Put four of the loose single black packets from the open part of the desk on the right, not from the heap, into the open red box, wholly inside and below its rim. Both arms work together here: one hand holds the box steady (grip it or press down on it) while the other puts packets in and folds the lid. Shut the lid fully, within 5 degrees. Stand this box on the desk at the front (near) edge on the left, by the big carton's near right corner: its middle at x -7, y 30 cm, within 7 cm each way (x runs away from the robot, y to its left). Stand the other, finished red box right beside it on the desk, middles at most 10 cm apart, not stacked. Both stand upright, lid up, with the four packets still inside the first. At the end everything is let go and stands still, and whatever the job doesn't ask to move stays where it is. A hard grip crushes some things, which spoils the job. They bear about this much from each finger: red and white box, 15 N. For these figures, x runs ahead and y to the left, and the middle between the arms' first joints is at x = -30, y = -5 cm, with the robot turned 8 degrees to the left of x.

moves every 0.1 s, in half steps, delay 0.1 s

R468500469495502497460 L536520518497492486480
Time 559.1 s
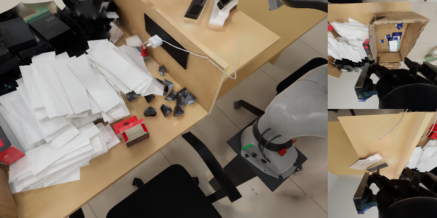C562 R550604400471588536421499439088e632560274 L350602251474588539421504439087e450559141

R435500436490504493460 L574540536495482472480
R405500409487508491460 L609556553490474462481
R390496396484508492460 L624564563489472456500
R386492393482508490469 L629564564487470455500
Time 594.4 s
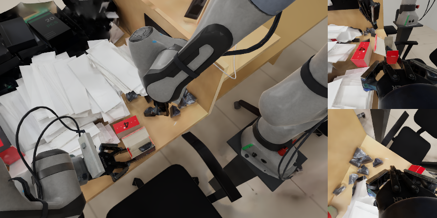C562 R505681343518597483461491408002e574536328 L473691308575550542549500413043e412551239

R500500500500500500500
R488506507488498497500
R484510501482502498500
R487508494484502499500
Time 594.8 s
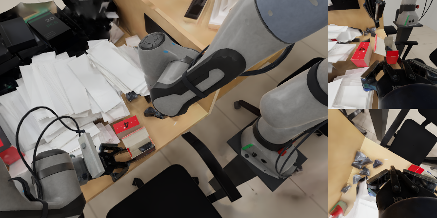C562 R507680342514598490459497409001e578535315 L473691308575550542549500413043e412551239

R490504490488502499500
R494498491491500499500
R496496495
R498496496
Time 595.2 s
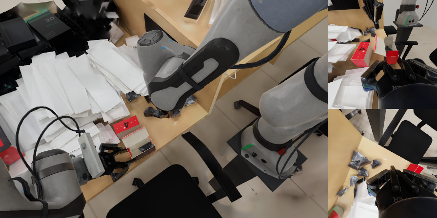C562 R505681342514598485458493410001e576535321 L473691308575550542549500413043e412551239

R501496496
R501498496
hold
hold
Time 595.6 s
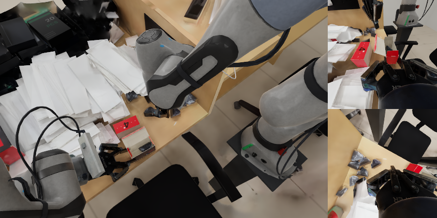C562 R505681342515598484458492410001e576535321 L473691308575550542549500413043e412551239

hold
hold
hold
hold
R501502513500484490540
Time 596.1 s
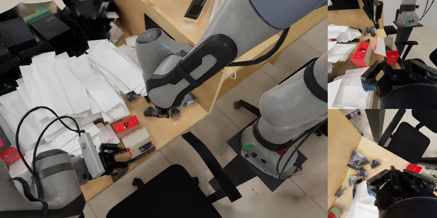C562 R505681341515597483458491410001e576535323 L473691308575550542549500413043e412551239

R502506528499468480540
R498512538498458472540
R490518539493456468540
R485526536489460470539
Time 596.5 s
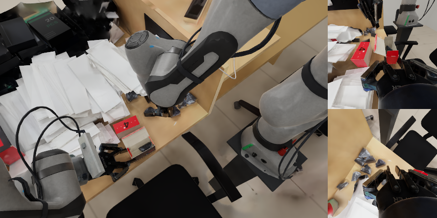C562 R508680346529595491476498403033e573536330 L473691308575550542549500413043e412551239

R482532529488462472526
R483530518490468476513
R485526511495472479500
R486518507497476486500
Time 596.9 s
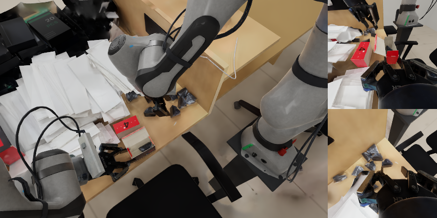C562 R508684352544589494496495400066e566543349 L473691308575550542549500413043e412551239

R487510508500480490500
R489502505500486493500
R491498503501490498500
R491496499
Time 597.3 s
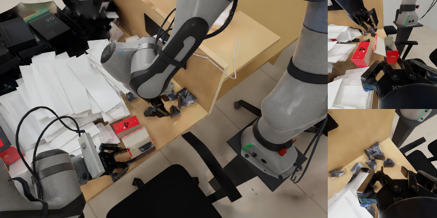C562 R507687354550586497504494400066e562547355 L473691308575550542549500413043e412551239

R492496497
R494496498
R494496498
R494496498
R495496497
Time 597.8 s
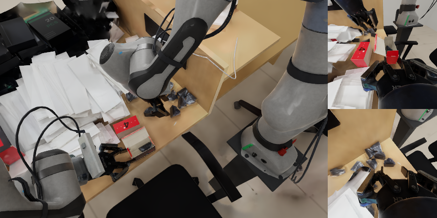C562 R507687354551586498506494400066e561548355 L473691308575550542549500413043e412551239

R497496498
hold
hold
hold
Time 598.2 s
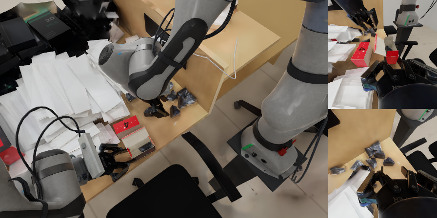C562 R506686353550587499507494400066e561548355 L473691308575550542549500413043e412551239

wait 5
R509516504500504500500
R518532505
R521540505
R523546499
R522546493
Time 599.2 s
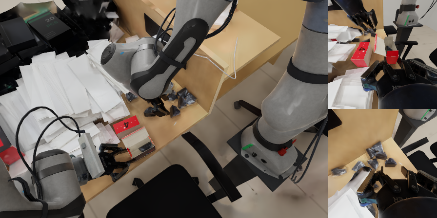C562 R507688355550587499507495400066e561548356 L473691308575550542549500413043e412551239

R520546489
R518546488
R515546489
R511538488
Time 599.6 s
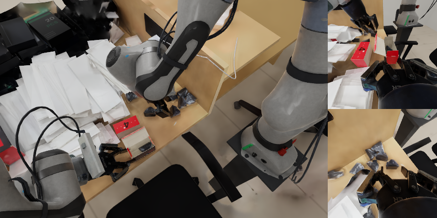C562 R510692356550587499507495400066e561548357 L473691308575550542549500413043e412551239

R509532487
R505524486
R505522486
R503520488
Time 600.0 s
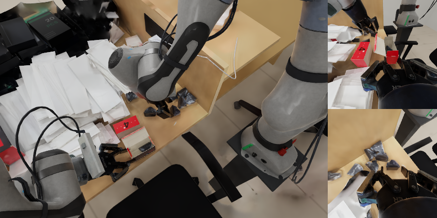C562 R511694356550587499507494400066e560549358 L473691308575550542549500413043e412551239

R503520488
R503518488
R501514491
R501508496
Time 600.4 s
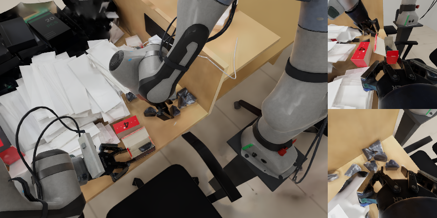C562 R511696355550587498506494400066e560550359 L473691308575550542549500413043e412551239

hold
R498498503
R498496503
R498496503
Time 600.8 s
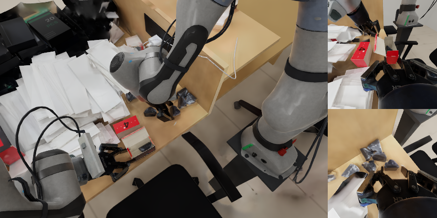C562 R511697354550586497505494400066e559551359 L473691308575550542549500413043e412551239

R498496503
R498496503
R498496503
R498496503
R498496503
R499496502
R501496503
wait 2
R509492501
R513488502
R514488500
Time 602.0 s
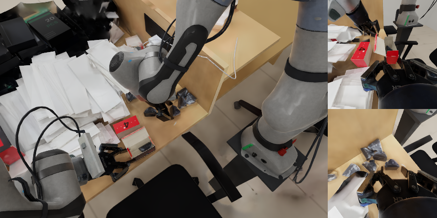C562 R511696355550587498505494400066e559551359 L473691308575550542549500413043e412551239

R516490499
R517492497
R518494495
R516496494497500498460
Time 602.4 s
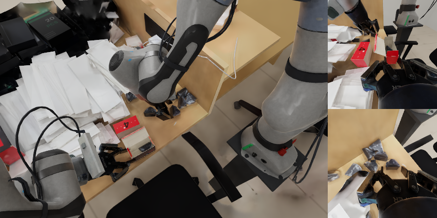C562 R511696355549587499505495400066e560550359 L473691308575550542549500413043e412551239

R514496493497500498460
R511496495498500499460
R506496495498500499460
R501496496498502499460
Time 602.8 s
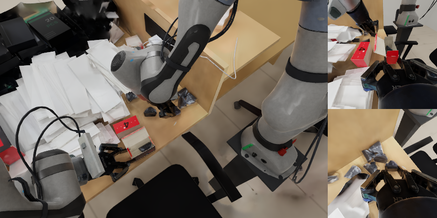C562 R513695355550586499506495400041e560550358 L473691308575550542549500413043e412551239

R498496496498502499460
R498498496500502500460
hold
hold
